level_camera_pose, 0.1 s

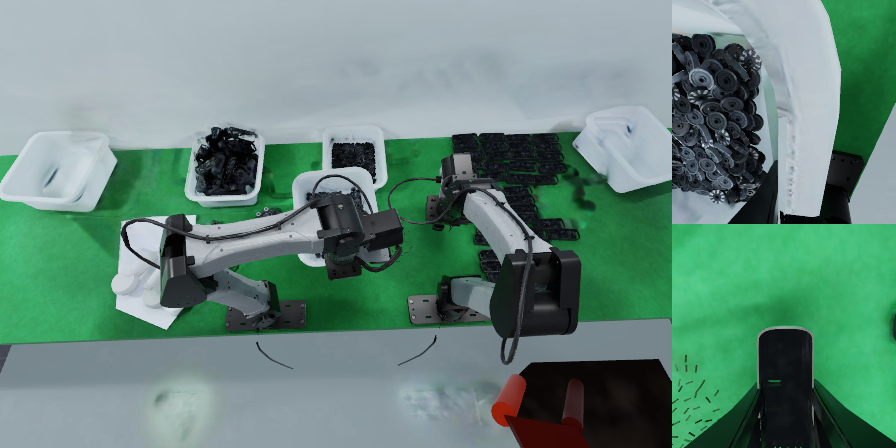R 258 773 425, 2 95 32, 99 2 -13, 30. L -6 673 265, -3 98 21, 15 21 -97, 2. Camera 838, -2 89 46, 100 2 0
R564693356502595532599502487030 L498668316497598521515521403002

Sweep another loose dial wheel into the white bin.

R566695357513595530592500461025 L493668333497597523506523403000
